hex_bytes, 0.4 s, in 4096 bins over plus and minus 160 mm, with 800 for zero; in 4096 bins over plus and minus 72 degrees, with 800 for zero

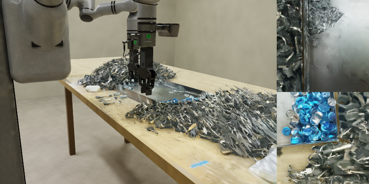R 25 202 820, 0 100 -1, 45 -1 -89, 26. L -20 243 1211, 0 100 0, 51 0 -86, 30. Camera 298, 0 25 97, 100 0 0

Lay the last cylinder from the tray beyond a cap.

800800800800800800995634A637827EE7FFAAAB42
